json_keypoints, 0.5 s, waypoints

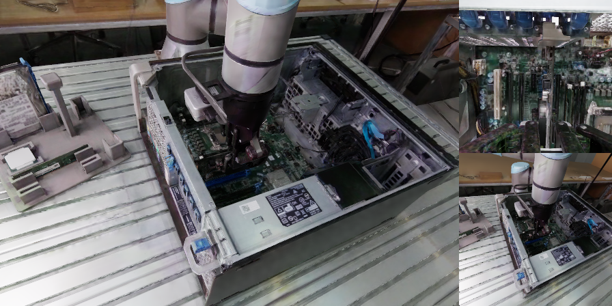R 457 -73 100, 0 4 -100, -100 -3 0, 16. Camera 728 -274 490, -55 38 -75, 42 90 14
{"arm": {"points": [456.6, -78.0, 220.2, 474.6, -72.3, 100.4, 438.8, -73.4, 100.3]}}

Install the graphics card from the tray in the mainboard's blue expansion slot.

{"arm": {"points": [456.9, -83.3, 212.7, 467.1, -77.8, 92.8, 447.1, -78.4, 92.7]}}
